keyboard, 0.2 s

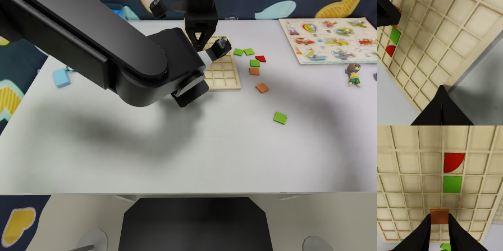R 25 277 398, 1 100 0, -5 0 100, 23. L -15 301 279, 0 85 53, 56 44 -70, 0. Base. Camera 320, 0 87 49, 100 0 0

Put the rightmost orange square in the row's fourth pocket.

R> a4 f3 w1 e1 x5
